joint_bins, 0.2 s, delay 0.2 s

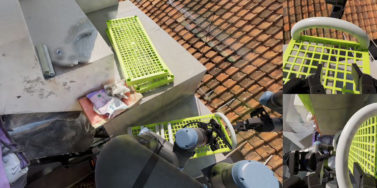R joints -149 -130 -116 -115 141 -91, 201 -500 145, 34 94 0, 0 0 -100, 49. L joints -143 -128 -117 15 64 27, 196 -365 135, -1 -72 -69, -100 1 0, 49. Camera 98 57 911, 51 -18 -84, -35 -94 -1

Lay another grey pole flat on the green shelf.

127 128 129 127 127 128 141 128 128 128 128 128 128 141
